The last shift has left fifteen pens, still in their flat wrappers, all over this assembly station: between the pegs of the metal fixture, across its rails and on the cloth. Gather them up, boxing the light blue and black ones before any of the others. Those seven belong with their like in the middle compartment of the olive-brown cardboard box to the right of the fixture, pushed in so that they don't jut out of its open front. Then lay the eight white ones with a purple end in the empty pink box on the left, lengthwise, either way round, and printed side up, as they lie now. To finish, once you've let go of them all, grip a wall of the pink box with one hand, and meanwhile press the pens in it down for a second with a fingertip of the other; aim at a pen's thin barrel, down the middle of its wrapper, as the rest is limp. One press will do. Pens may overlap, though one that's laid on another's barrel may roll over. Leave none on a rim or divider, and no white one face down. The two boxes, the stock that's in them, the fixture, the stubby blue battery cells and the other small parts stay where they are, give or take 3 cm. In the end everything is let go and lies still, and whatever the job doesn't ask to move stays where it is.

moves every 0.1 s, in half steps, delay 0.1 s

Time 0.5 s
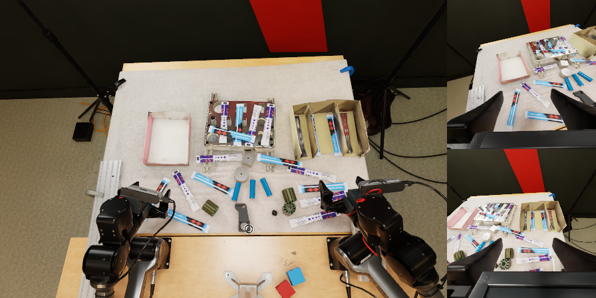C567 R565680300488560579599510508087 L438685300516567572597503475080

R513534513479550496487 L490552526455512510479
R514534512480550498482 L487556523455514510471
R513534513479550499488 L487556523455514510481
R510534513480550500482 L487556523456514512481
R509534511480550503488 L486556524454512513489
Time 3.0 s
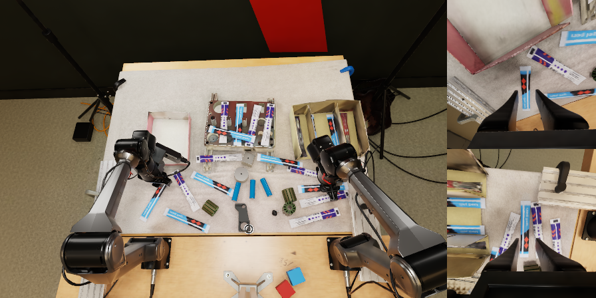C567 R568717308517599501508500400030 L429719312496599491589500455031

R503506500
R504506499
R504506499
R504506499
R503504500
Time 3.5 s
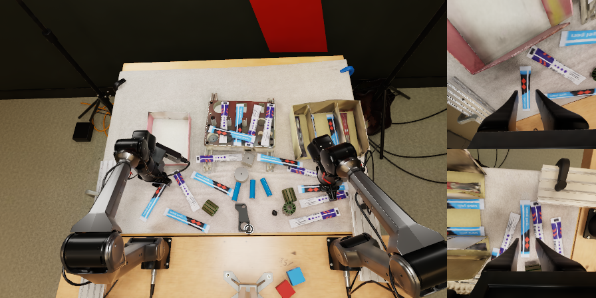C567 R568718308517599500507499400030 L429719312496599491589500455031

hold
hold
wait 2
R503526500 L500514500
R506552501 L502528499
R507574502 L500556497
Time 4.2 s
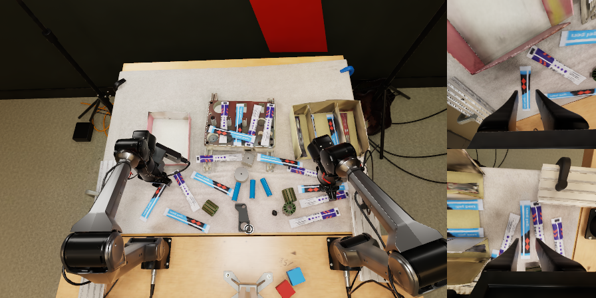C567 R569723308517598499505498400030 L429721312496599490589499455031

R507582505 L502580496
R505564506 L500578497
R504544505 L500566500
R501520504 L501544502
R500508503 L501530502
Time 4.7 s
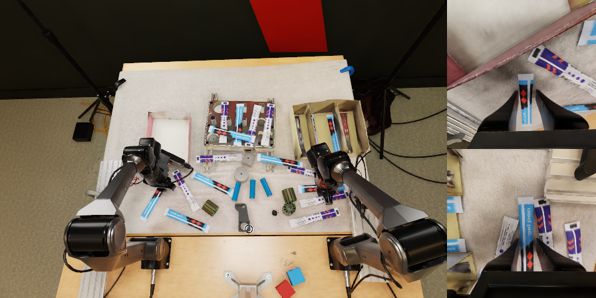C567 R570733308517599499505499400030 L429733311496599489589499455031

R500508500500498500470 L500518500
R500508500500498500470 L500514497
R502508496497498500484 L500514497
R503508490494498499492 L500514497
R503506490496498501492 L500514497
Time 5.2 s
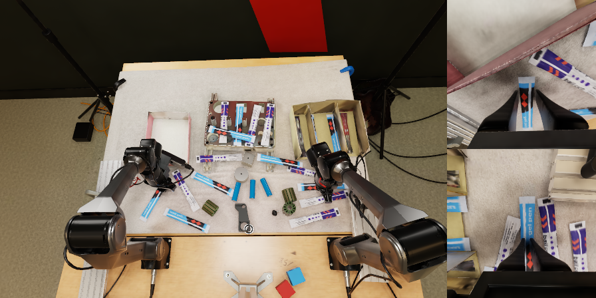C567 R569733310517599502505501400008 L429733312495599490589500455031

R503506490497498500492 L500514497
R503506490 L500514497500498497470
R503506490 L500514497500498497470
R503506490 L501514494499498498484
R503506490 L502514493499500498493
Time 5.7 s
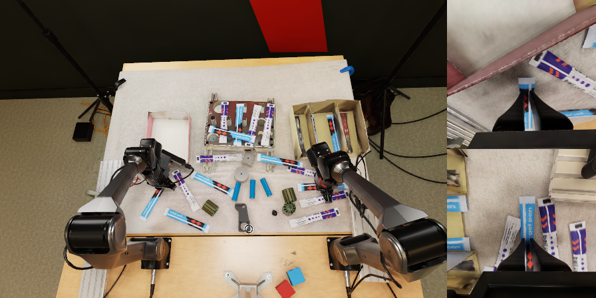C567 R569733309517599502505501400009 L429733312495599491589500455008

R503506490 L502514493499500498493
R503506490 L501514494499498498493
R503508490 L499514493
R503506490 L499514493
R503496490 L501514494
R503486490 L502514493
R503458490 L501504494
R502428493 L499494493
R498424501 L501492494
R496424508 L501454494
R498428507 L501418494
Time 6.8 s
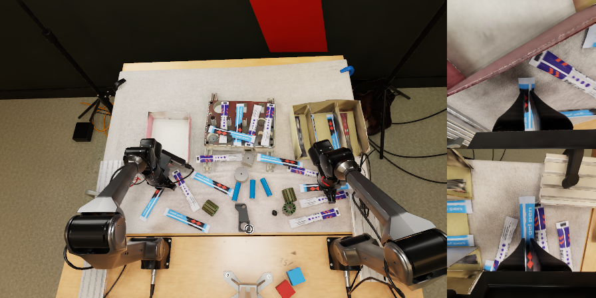C567 R570723308517598499505498400009 L429731312495599490589499455008

R498444507 L500416497
R498462507 L502436499
R498476507 L500460497
R498482507 L502470499
R496482508 L500472500
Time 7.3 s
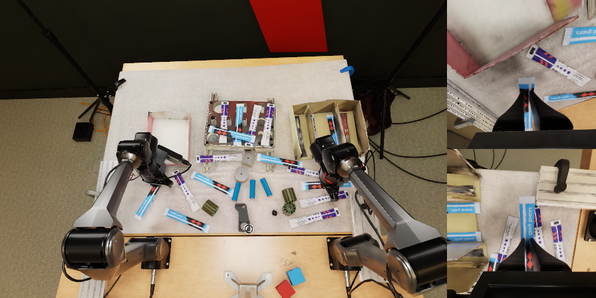C567 R570719308517598499505498400009 L429722312495599489589499455008

R498484507 L501470502
R498490504 L501472502
R498496501 L500478500
L500484500
L500488500
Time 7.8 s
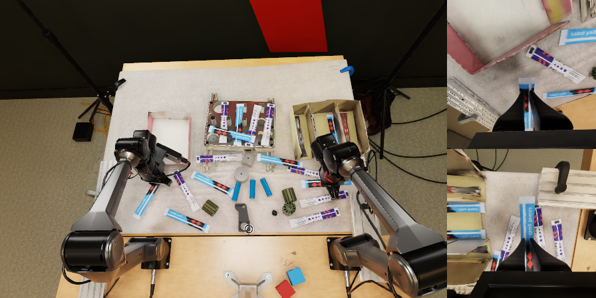C567 R570718308517599500505499400009 L429719312495599489589499455008

L501488502
L501488502
L501490502
L501494502
hold
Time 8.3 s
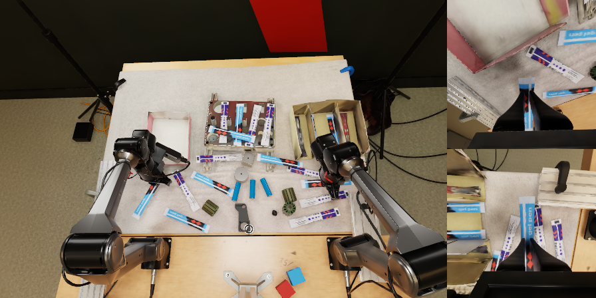C567 R570718308517599500505499400009 L429718312496599490589499455008

hold
hold
hold
R501492507500494500492 L510494503500496500493
R501484514500486500492 L518490504500490500493
R502468529500472500492 L541480511500478500493
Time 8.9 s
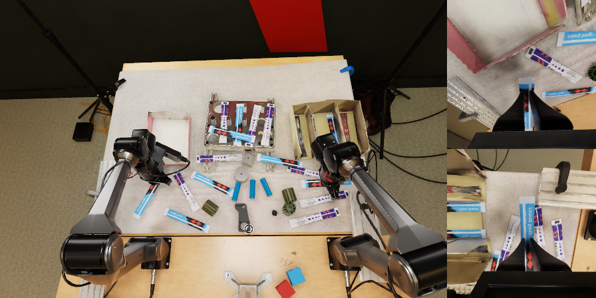C567 R569716310516599502510500401009 L431717312496599490591499458008

R504458540502462499492 L561474513500470500493
R507454548502454499492 L583474518498460501493
R508456549502450499492 L593480521497452500493
R510468551500448500492 L599488522496448501493
R510478551499448498492 L600492520496446501493
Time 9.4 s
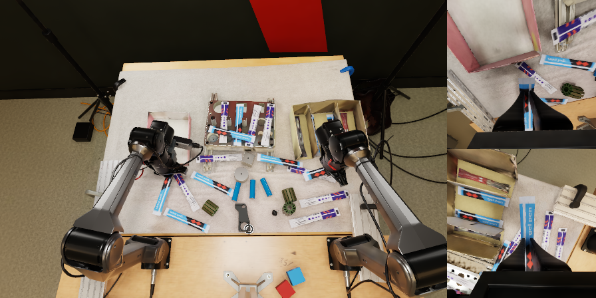C567 R570707319514599509538503407009 L446711317498600491598500482008

R507492551500448500492 L601494522496446501493
R505498552500446500492 L601496522496446501493
R505502558501446502492 L601496522496446501493
R504504560502448503492 L600498520497446502493
R503504562504448502492 L600498520497446502493
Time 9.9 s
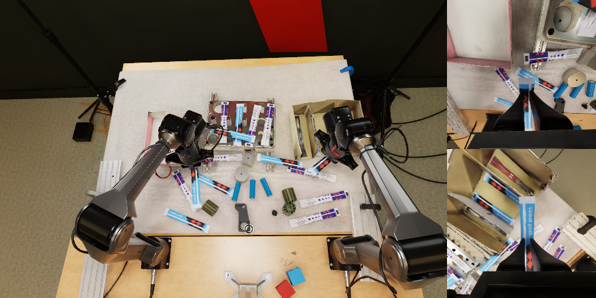C567 R571706329508599512571503430009 L469709322501600490598501522008

R503504562504448502492 L600498520497446502493
R504502563504448502492 L601498522498446501493
R506502562504448505492 L601498522498448501493
R506502562504448505492 L592498519497452502493
R504504560504446505492 L584500516497456502493
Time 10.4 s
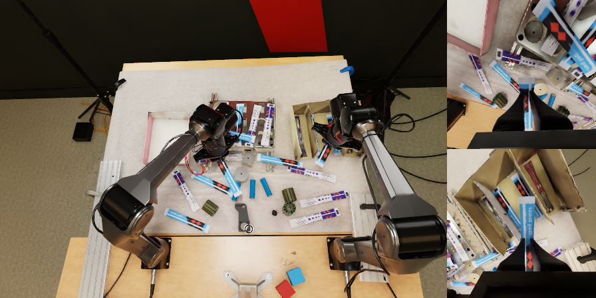C567 R572706340500599514591506459009 L489707327504600492584501555008

R504504560502446503492 L561502510497466502493
R504506560502448503492 L543504507497476502493
R504506560502448503492 L522508503497486502493
R505506555501450504492 L510508500498494504493
R503506543501460504492 L503510498
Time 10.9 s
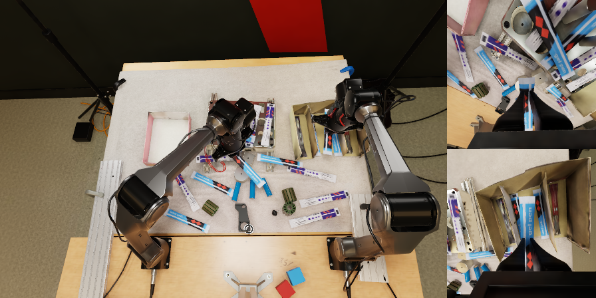C567 R573706352492599515599509494009 L496706329505600492575502566008

R504506530500468503492 L503510498
R502506516500482503492 L502510499
R502506509498492501492 L502508499
R501506504 L502508499
R502506503 L500504500
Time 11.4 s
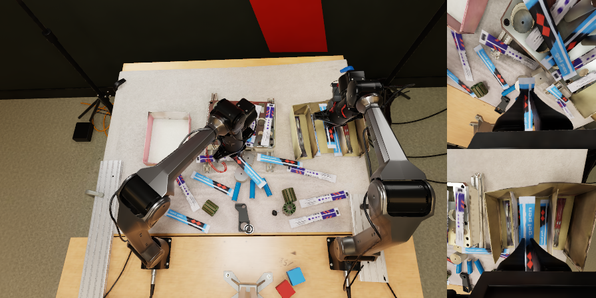C567 R573706355489598513599510504009 L496707329504599491576503565008

R502506503
R502506503
R502504503
hold
hold
